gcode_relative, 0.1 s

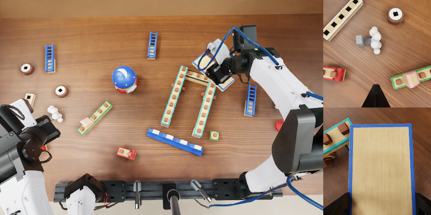R 417 -174 108, 35 28 -89, 64 -76 1, 63. L 195 377 189, 48 30 -82, 53 -85 0, 0. Camera 61 29 780, 30 -1 -95, -2 -100 0

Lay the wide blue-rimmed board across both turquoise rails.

T1 G91 G1 X-8.9 Y8.6 Z0.9 A0.1 B0.2 C2.3 S21.7
